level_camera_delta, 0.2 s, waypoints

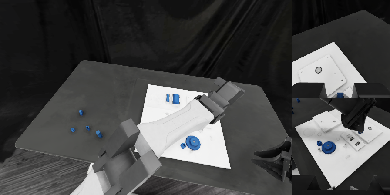R 390 432 95, -55 59 59, 74 2 67, 30. L 300 466 291, 55 62 57, 72 -1 -69, 9. Camera 548, 4 79 61, 100 -5 0

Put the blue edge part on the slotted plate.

R500500500500500500500 L495533487496503508491
